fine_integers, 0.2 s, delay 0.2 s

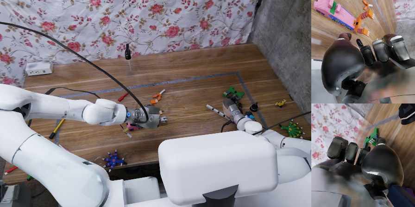R 583 -428 23, 63 -68 -36, -74 -68 0, 33, tips 1 -150 239, 2 -191 240, 9 -149 145, 31 -152 139, 49 -153 126. L 447 59 145, 58 0 -81, 4 -100 3, 21, tips -31 156 225, -30 185 221, -17 158 128, 3 162 122, 21 171 111. Camera -174 120 1060, 61 -9 -78, -15 -99 0
58304,-42812,2263,20850,-9135,14231,3257,61,-15014,23913,158,-19125,23987,909,-14944,14484,3065,-15226,13857,4941,-15283,12613,44705,5890,14514,29750,708,9526,2100,-3129,15552,22453,-3005,18509,22144,-1696,15846,12774,320,16215,12198,2060,17114,11087

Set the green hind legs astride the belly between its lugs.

59229,-43868,1974,20803,-9171,14265,3488,75,-15056,23900,174,-19066,23972,910,-14944,14484,3065,-15226,13857,4941,-15283,12613,44707,5895,14511,29741,690,9532,2390,-3103,15616,22424,-2986,18445,22119,-1696,15846,12774,322,16212,12201,2059,17114,11087
